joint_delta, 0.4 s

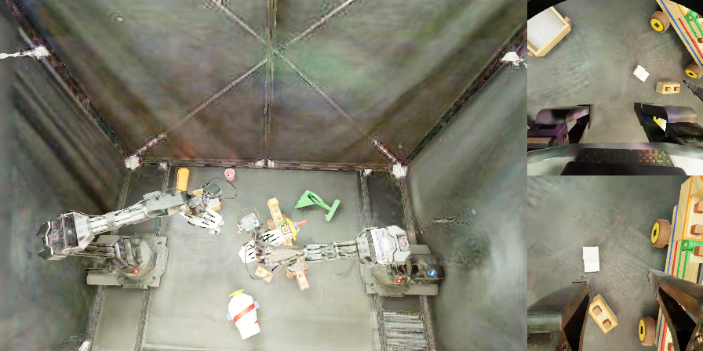R joints 4 19 -10 -28 73 68, 54 24 166, 43 17 -88, 52 -85 9, 49. L joints 23 -20 29 -10 67 -39, 84 185 193, -5 -26 -96, -41 -88 26, 50. Camera -219 11 1244, 44 0 -90, 3 -100 2

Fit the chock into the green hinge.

R524551543466411588501 L491431513556523562501
